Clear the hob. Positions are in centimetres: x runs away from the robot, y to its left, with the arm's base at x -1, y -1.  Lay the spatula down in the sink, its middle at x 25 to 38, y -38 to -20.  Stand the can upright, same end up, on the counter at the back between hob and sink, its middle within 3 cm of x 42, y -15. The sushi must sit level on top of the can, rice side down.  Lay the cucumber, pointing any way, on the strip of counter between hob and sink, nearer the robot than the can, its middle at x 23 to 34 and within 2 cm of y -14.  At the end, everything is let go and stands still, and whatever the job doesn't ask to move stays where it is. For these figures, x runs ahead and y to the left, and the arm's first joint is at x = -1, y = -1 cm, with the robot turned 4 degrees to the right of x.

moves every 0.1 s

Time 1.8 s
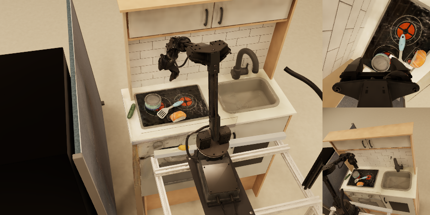C546 R503710494481597517563525426056

R492511493498503498489
R487524485495508497490
R488519487496504498495
R485525484494504497500
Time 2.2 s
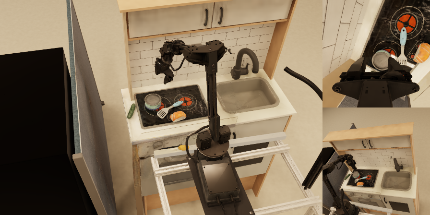C546 R499713491484597517556523421046

R483529484493509496500
R485528483493505497500
R481527485494505496500
R478527487493508495500
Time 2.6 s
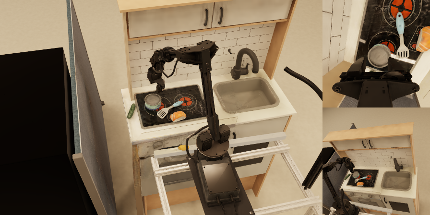C546 R492722487491599512547515413046

R482524489494504496500
R483520490495503497500
R486519491495506497500
R488519491495505497500
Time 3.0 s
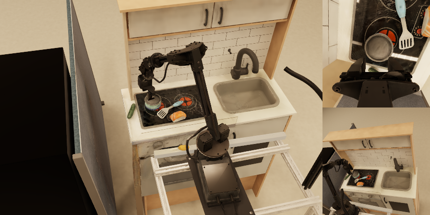C546 R484729484494600508541510409046

R491516491495503497500
R493513494496502497500
R495512496496503498500
R496511496496503498500
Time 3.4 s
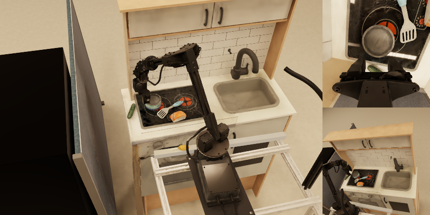C546 R481732483497600506538506408046

R497510496496503498500
R496510496497502498500
R496510496497502498500
R497510496496502498500
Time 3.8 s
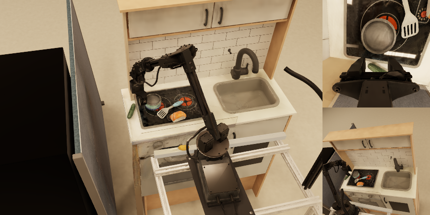C546 R478733482498600504536504407046

R499508497497502499500
R502506497
R503506497
R503505498
R503505498
R503505498
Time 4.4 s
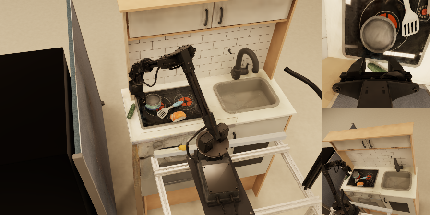C546 R477734482499600503535503406046

R503504498
R503503499
R502501500
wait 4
R504513502
R509526504
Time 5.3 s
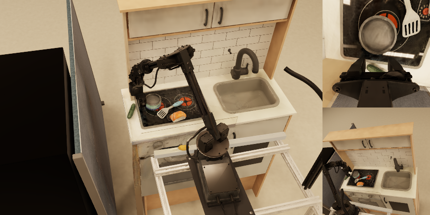C546 R478738482499600503535503406046

R513522504
R516512505
R519503510500499500500
R521501514500496500500
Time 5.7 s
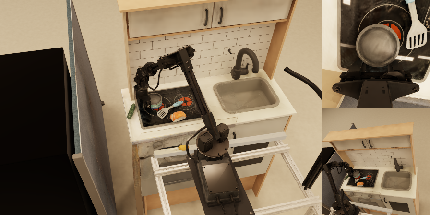C546 R483742485499600502538503408046

R526500518500496500500
R530500521500496500500
R533500521500496500500
R535500519500496500500
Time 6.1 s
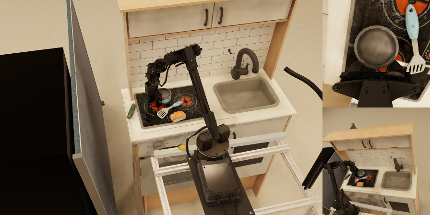C546 R493743491500600502547502412046

R535499520500496500500
R536499520500496500500
R536499519500495500500
R537500518500495500500
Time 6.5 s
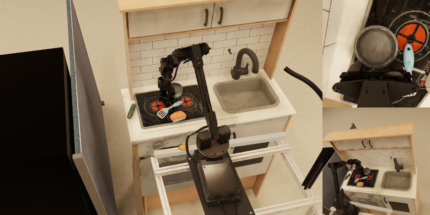C546 R506742498500600502555501417046

R537499518501496500500
R537500517500496500500
R537500515500496500500
R536500514500496500500
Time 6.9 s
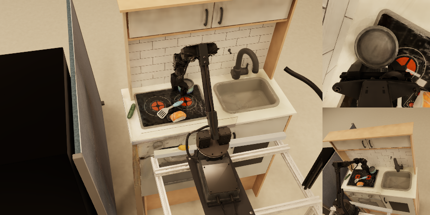C546 R518742504500600502563501422046

R534499512500497500500
R532500512500497500500
R529500511500497500500
R528500510500497500500
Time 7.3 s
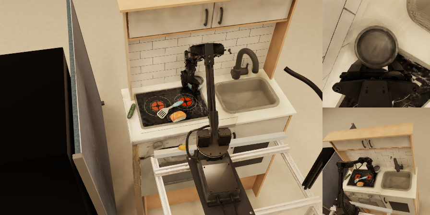C546 R529742508500600502568501426046

R526500508500497499500
R522499507500498499500
R515500505
R513500504500499500500
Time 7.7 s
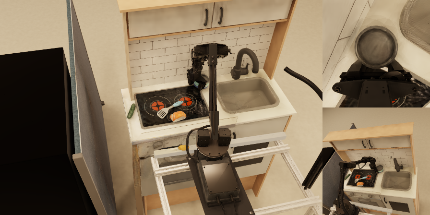C546 R535742510500600501569501428046

R513500504500498500500
R512499504501498500500
R510499503
R509499503
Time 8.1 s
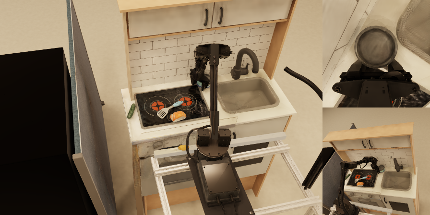C546 R538742511500600502571501430046

R509499504500499500500
R510499504
R510500503500499500500
R507499502
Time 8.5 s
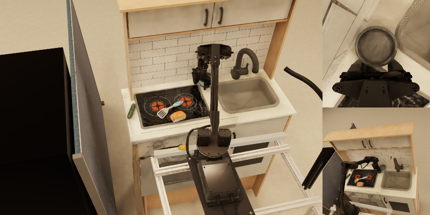C546 R540742513500600502572501431046

R505499501
R503499500
R503499500
R503499501
R503499501
R502499501
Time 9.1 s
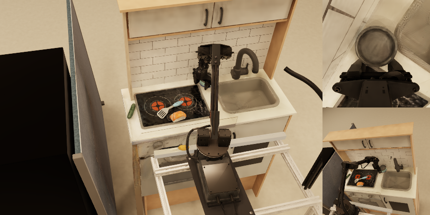C546 R541742513500600501572501431046

hold
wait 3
R493496495
R486491489
R483489486
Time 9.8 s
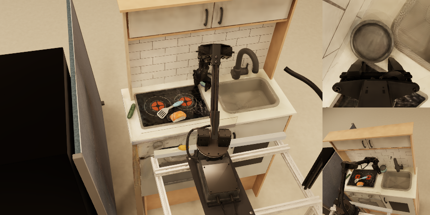C546 R540742509500600499572500430046

R484487487
R482488485502501500509
R481489482501504501509
R482490481500505502505
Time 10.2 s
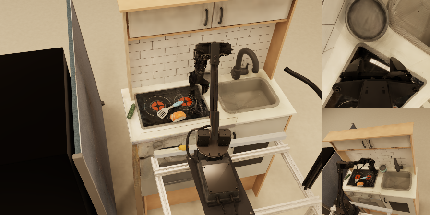C546 R535739502499600498569499428055

R483490481500506503500
R484490479500506503500
R484490480500506503500
R484491479500506502500
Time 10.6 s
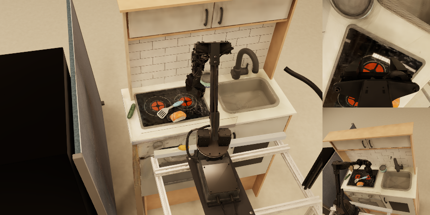C546 R531737494495600496562500421055

R484491479500506502500
R484491478500506503500
R484491477500507503500
R484490476500507503500
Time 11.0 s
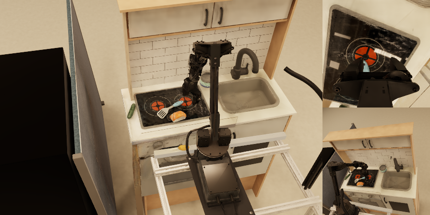C546 R526735484490599494553500415055

R484490476500507503500
R485492478500506502500
R486493481500505502500
R488494484501504502500
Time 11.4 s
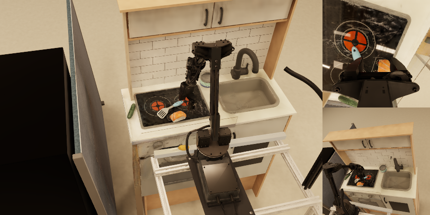C546 R521733476486599493545500411055

R492495491
R493498492501501500500
R493500492
R493501492500501501500
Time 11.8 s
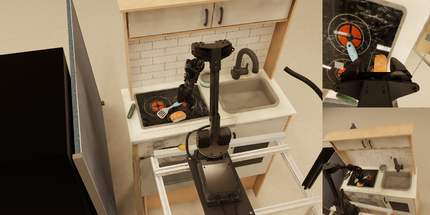C546 R520733472486599493544500410055

R493501493
R494501494
R494501492501501500500
R494500492
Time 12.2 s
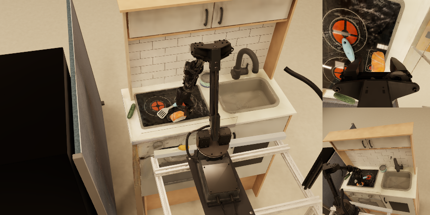C546 R518734470485599493543500410055

R496499496
R496498499
R497498499
R497498499
R497498500
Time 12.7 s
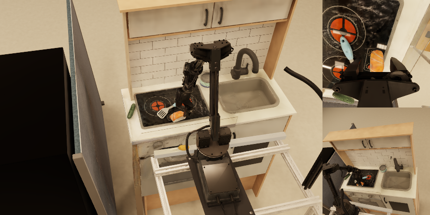C546 R518734469485599493543500410055

R497499499
R498499500
hold
hold
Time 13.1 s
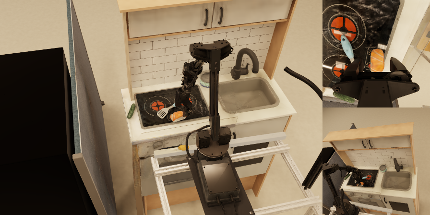C546 R517734469485599494542501409055

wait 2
R499510498500501500500
R498521496
R499516495
R500516492497499500500
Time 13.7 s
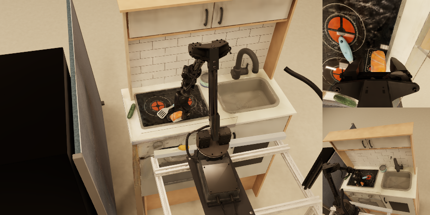C546 R516738469484599497539504408055

R499516496
R500513495498499499460
R500507495497499499460
R500503497498499500460
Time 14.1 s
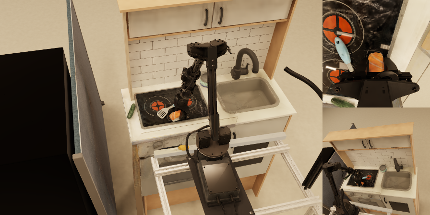C546 R516741469484599497539504408031

R501503498499499500469
R501503498499499500469
R501503498498499500469
R503496501
R505489506
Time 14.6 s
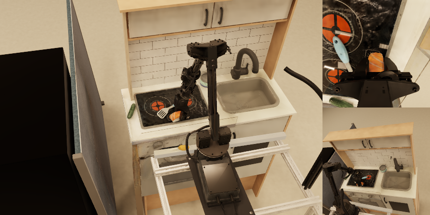C546 R516741467484598494541501409031

R505483508
R504479510
R503483510503502500490
R503491507503502500490
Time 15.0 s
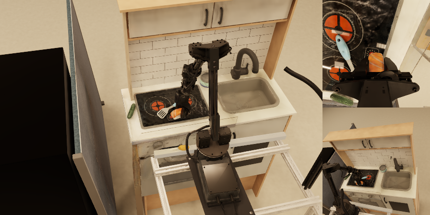C546 R517737468485598492541499409031

R502495505
R502495505
R502495505
R502496504
R501497504
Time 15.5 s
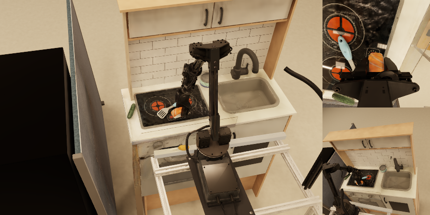C546 R517736469484599493541500409031

R501498502
hold
hold
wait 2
R506501507500507500490
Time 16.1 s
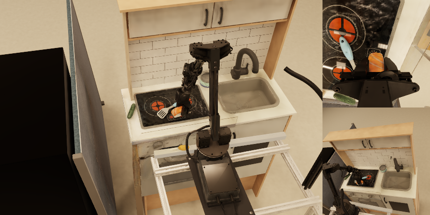C546 R517735470484599494539501408031

R511502515500514500490
R515502520500518500490
R516502520499519500490
R517503520498519500490
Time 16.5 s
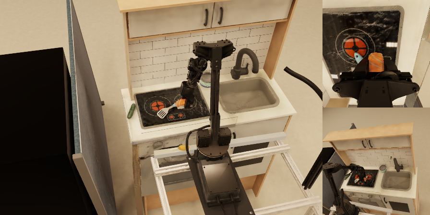C546 R522734478483599500515503401031

R517502520499519500490
R517502520499519500490
R517503520499518500490
R518503521499519500490
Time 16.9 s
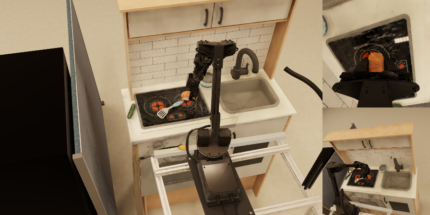C546 R529733487483598505488503401031

R517503520499519500490
R517503520499518500490
R517503520499518500490
R517504520498519500490
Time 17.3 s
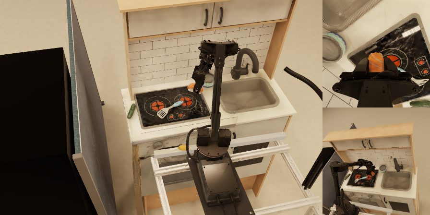C546 R535732496485598510461503408031

R516504520498519501490
R516504520499518501490
R516505519499517500490
R516505518499517500490
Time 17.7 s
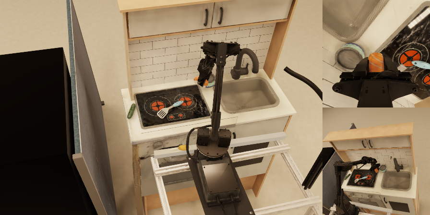C546 R541731505487598514438503422031

R515505518499517500490
R514506516498515500490
R512507514498513500490
R508507508499509500490
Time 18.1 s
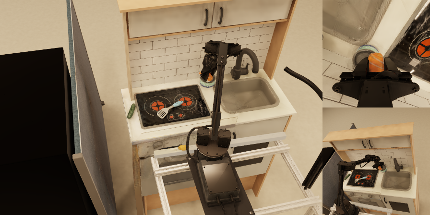C546 R546731512490598516423502437031

R506507506499503501490
R506508507
R505507506499501500490
R504507504
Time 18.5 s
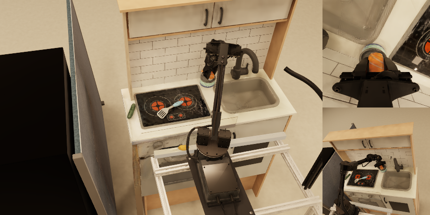C546 R548731515490598517421503438031

R502509503
R502511502
R502512501
R501512501
